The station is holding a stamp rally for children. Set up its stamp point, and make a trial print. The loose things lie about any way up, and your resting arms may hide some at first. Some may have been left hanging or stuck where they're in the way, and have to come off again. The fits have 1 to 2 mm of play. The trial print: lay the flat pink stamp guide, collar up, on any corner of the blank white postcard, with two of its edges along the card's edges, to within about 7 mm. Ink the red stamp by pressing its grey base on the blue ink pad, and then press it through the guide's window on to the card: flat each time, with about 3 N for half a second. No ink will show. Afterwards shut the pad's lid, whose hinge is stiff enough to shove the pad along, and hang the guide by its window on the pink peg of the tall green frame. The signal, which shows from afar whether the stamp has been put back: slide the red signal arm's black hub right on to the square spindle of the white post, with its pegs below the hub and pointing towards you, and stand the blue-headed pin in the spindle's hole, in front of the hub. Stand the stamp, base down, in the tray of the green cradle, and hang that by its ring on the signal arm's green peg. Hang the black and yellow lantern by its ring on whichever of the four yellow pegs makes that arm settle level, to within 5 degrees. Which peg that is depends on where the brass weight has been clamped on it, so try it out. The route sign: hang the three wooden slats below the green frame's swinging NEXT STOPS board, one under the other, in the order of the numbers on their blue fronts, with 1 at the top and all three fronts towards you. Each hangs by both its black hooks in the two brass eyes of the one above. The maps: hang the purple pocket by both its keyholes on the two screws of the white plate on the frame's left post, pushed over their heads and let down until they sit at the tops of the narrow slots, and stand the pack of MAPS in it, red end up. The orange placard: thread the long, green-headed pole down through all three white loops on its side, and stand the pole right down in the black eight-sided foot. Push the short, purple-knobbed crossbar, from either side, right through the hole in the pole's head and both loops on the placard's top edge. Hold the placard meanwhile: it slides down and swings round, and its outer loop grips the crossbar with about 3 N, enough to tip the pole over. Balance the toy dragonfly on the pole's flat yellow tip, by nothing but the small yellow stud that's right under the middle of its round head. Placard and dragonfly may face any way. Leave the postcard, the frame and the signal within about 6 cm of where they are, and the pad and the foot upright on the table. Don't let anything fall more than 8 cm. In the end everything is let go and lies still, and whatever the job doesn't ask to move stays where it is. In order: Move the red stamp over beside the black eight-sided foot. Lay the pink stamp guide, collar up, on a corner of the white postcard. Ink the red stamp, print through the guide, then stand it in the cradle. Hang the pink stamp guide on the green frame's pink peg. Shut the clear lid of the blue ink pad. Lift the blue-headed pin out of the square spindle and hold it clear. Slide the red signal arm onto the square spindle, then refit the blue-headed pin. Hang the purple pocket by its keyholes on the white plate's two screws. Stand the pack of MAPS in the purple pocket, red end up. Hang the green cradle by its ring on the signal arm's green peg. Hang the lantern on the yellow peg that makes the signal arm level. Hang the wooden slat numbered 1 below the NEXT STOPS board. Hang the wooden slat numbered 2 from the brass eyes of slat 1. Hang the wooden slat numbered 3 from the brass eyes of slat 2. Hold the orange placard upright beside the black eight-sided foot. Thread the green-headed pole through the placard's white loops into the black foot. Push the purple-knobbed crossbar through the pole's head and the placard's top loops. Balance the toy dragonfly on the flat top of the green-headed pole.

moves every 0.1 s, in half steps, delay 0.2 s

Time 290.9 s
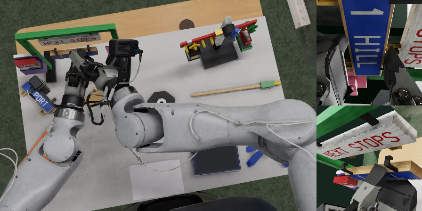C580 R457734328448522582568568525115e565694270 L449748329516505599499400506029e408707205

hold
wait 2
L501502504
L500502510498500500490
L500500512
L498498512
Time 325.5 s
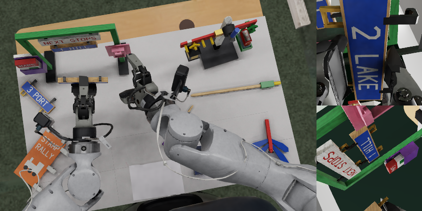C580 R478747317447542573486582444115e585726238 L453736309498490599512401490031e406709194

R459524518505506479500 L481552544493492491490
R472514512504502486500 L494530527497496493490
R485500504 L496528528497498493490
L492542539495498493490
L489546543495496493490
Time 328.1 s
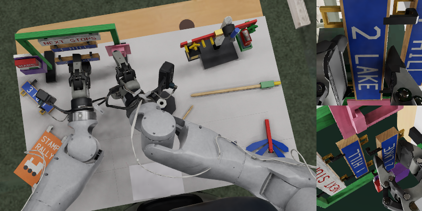C580 R471752321456545578496585448115e573724242 L443762331490502599501400502031e424718207

hold
hold
L499500506
L498500510
L498500512
L498500512
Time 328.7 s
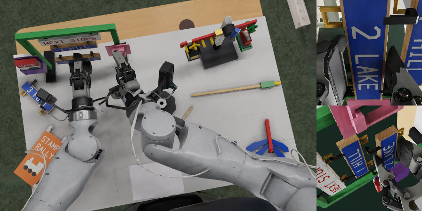C580 R471752321456545578496585448115e573724242 L443762331490501599501400502031e425718208

L499500508
L499498504
hold
hold
L498500502500498502490
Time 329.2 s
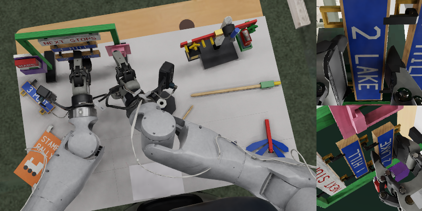C580 R471752321456545578496585448115e573724242 L443762333490501599501400501031e426718209

L497502504
L501502508
L500502510
L498500510
L498500510
L499500508
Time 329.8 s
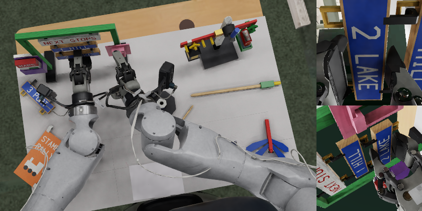C580 R471752321456545578496585448115e573724242 L443762335489501599502400502031e427718211

L499498504
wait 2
L498502500
L500506500
L500508500
L502508500
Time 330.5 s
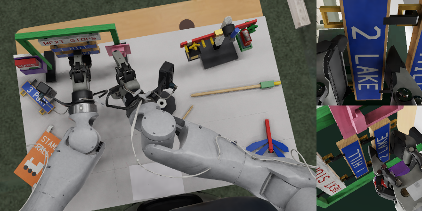C580 R471752321456545578496585448115e573724242 L443763336489501599502400502031e428718212

L500504500500502500518
L500502500500502500518
L498500500500500500514
hold
hold
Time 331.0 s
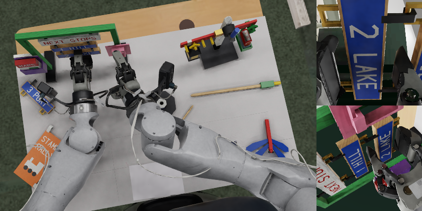C580 R471752321456545578496585448115e573724242 L443764336490501599501400501046e428718212

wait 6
L499500492
L501500482
L501504468
L502504464
L502504474
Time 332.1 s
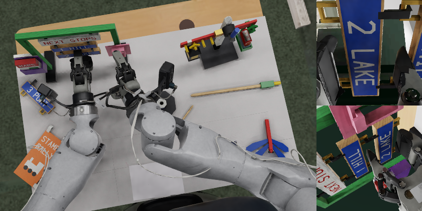C580 R471752321456545578496585448115e573724242 L444763335489501599501400501047e428718211

L501502480500500500519
L499500480500500502519
L499502480500500502512
L501502484
L501502484
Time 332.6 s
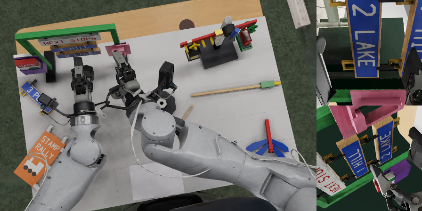C580 R471752321456545578496585448115e573724242 L444763328489501599501400501065e424719206

L501500484
L498500486
L500500488
L497502493
hold
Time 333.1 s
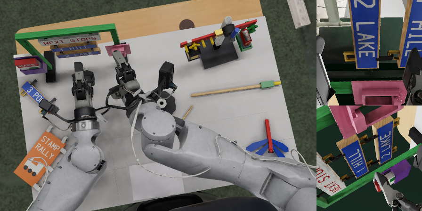C580 R471752321456545578496585448115e573724242 L445763324489501599501400501066e423719203

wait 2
R530500505 L493504495489504506510
R559500509 L489508490476508512510
R559504511 L489502490482506509506
R561504512 L492500489482506509500
R567502511 L490510486476508512500
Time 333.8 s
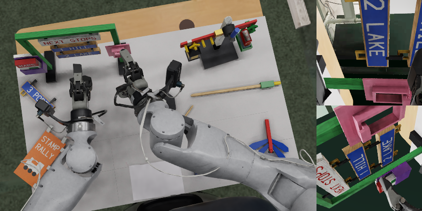C580 R477751322456545578496586448115e578724241 L443765323492511599507401511075e418716201

R561504512 L489502490482506509500
R532504505 L488502488480508511500
R508502499 L484508483472510514500
L477506480469510515500
L479504480471510516500
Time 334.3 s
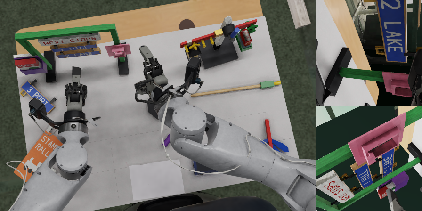C580 R488752324456545578496586448115e588724240 L441768319496531595518407531075e410711199

L477508480471510516500
L477508480471510516500e477474494
L475508478471510516500e480476497
L475506480471510516500
L483502489482506509500
